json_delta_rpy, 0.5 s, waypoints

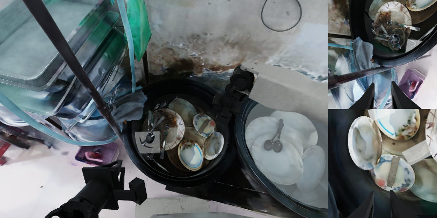R 463 -181 909, -19 11 -98, 47 88 0, 20. L 251 174 1054, 66 -25 -71, -75 -11 -66, 21. Base. Head -3 60. Camera 166 58 1511, 49 -2 -87, -3 -100 0

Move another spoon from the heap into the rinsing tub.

{"right": {"position": {"x": 8.2, "y": 51.7, "z": -13.2}, "rotation": {"roll": -0.3, "pitch": -0.3, "yaw": 1.0}}, "left": {"position": {"x": 0.1, "y": 0.0, "z": 0.5}, "grip": 0.24}, "head": {"pan": 0.2, "tilt": 0.0}}
